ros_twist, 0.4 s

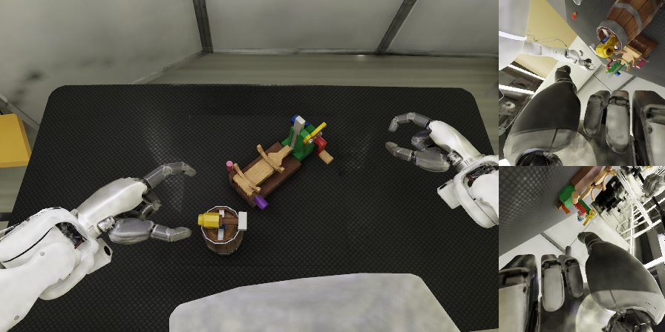R 546 -247 146, 29 82 -49, -95 32 -2, 29, tips -41 -78 199, -37 -112 198, -18 -77 99, 1 -78 93, 19 -85 82. L 365 167 217, 0 -86 -52, 100 0 1, 92, tips -62 49 199, -64 155 198, -21 74 101, -1 77 95, 18 83 84. Camera 176 52 786, 42 0 -91, 1 -100 0

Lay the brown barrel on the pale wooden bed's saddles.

right_twist: {linear: {x: 0.000, y: 0.000, z: 0.000}, angular: {x: 0.00, y: 0.00, z: 0.00}}
right_gripper: {position: 0.032}
right_thumb: {thumb_x: 0.000, thumb_y: 0.000, thumb_z: 0.000}
right_index: {index_x: 0.000, index_y: 0.000, index_z: 0.000}
right_middle: {middle_x: 0.000, middle_y: 0.000, middle_z: 0.000}
right_ring: {ring_x: 0.000, ring_y: 0.000, ring_z: 0.000}
right_little: {little_x: 0.000, little_y: 0.000, little_z: 0.000}
left_twist: {linear: {x: -0.019, y: 0.022, z: -0.136}, angular: {x: -0.02, y: -0.01, z: 0.00}}
left_gripper: {position: 0.095}
left_thumb: {thumb_x: 0.000, thumb_y: 0.000, thumb_z: 0.000}
left_index: {index_x: 0.000, index_y: 0.000, index_z: 0.000}
left_middle: {middle_x: 0.000, middle_y: 0.000, middle_z: 0.000}
left_ring: {ring_x: 0.000, ring_y: 0.000, ring_z: 0.000}
left_little: {little_x: 0.000, little_y: 0.000, little_z: 0.000}
